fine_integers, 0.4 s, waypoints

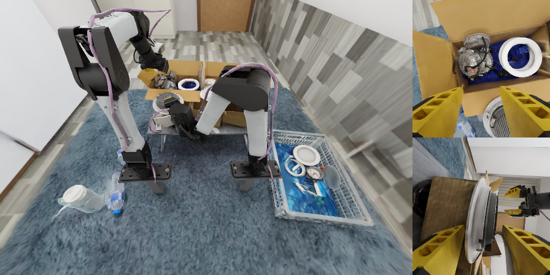R 262 137 376, 89 44 -10, 5 12 99, 61. L 428 202 461, 44 -12 -89, -25 -97 1, 59. Camera -248 -3 799, 61 -3 -79, -3 -100 2
26209,13714,37572,9356,16520,14200,6130,42842,20240,46053,29698,-3722,7129,5945

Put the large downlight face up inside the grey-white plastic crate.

26733,13992,38025,9314,16489,14195,0,42836,20240,46035,29699,-3722,7123,5977
